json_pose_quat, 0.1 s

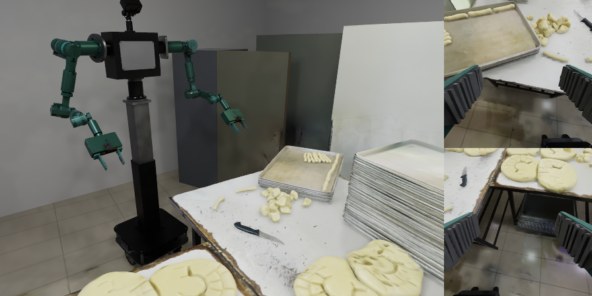R 564 -453 320, 76 2 -65, 0 -100 -3, 80. L 560 462 306, 75 0 -67, -1 -100 0, 80. Base. Head 0 47. Camera 1867 -971 879, -68 65 -34, 69 72 0
{"right": {"position": [0.564, -0.453, 0.320], "rotation": [0.013, -0.908, 0.007, -0.419], "gripper": 0.080}, "left": {"position": [0.560, 0.462, 0.306], "rotation": [0.001, 0.912, -0.005, 0.409], "gripper": 0.080}, "base": [0.000, 0.000, 0.000], "head": [0.000, 0.814]}

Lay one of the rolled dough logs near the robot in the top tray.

{"right": {"rotation": [0.013, -0.908, 0.007, -0.420]}, "left": {"rotation": [0.001, 0.913, -0.006, 0.409]}, "base": [0.010, -0.003, -0.013]}
